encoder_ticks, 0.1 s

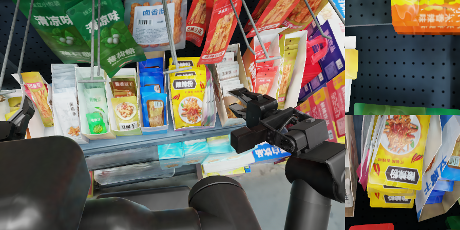R joints 34 -21 -48 -130 21 -32 66, 304 -363 184, 71 37 -60, 61 8 78, 39. L joints 49 51 1 -157 33 8 47, 336 229 231, 99 1 -14, 1 -100 0, 75. Camera 63 -156 753, 35 -4 -94, -10 -100 1
2440,1804,1501,567,2286,1689,2794,39,2600,2628,2055,264,2426,2141,2582,75

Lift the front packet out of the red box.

2340,1821,1435,588,2365,1716,2858,40,2600,2628,2055,264,2426,2141,2582,75
